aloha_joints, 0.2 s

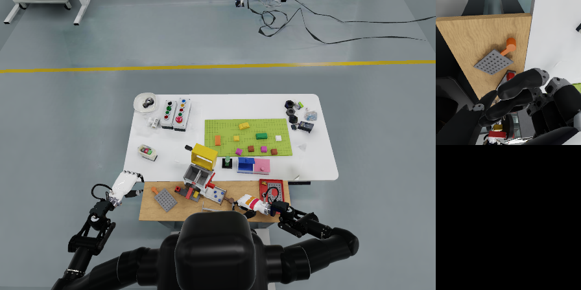R joints 20 -47 18 99 -98 -7 17, 213 -110 47, -51 75 -42, 79 61 12, 24, tips -71 111 181, -80 165 200, -69 120 145, -87 120 134, -108 124 126. L joints 35 56 -103 -112 111 -5 -9, 327 331 155, 8 -56 -83, 99 -3 11, 33, tips -1 139 171, 4 196 183, 17 143 132, 32 153 122, 53 161 116. Camera 17 -17 1193, 45 -1 -89, -1 -100 0
[0.608, 0.978, -1.799, -1.948, 1.931, -0.096, -0.152, 0.36, -0.001, 0.139, 0.171, 0.004, 0.196, 0.183, 0.017, 0.143, 0.132, 0.032, 0.153, 0.122, 0.053, 0.161, 0.116, 0.341, -0.828, 0.311, 1.735, -1.711, -0.126, 0.304, 0.26, -0.071, 0.111, 0.181, -0.080, 0.165, 0.200, -0.069, 0.120, 0.145, -0.087, 0.120, 0.134, -0.108, 0.124, 0.126]

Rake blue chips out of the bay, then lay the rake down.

[0.608, 0.978, -1.799, -1.948, 1.931, -0.096, -0.152, 0.40, -0.001, 0.139, 0.171, 0.004, 0.196, 0.183, 0.017, 0.143, 0.132, 0.032, 0.153, 0.122, 0.053, 0.161, 0.116, 0.341, -0.780, 0.298, 1.678, -1.742, -0.145, 0.317, 0.06, -0.071, 0.111, 0.181, -0.080, 0.166, 0.200, -0.069, 0.120, 0.145, -0.087, 0.120, 0.134, -0.108, 0.124, 0.126]
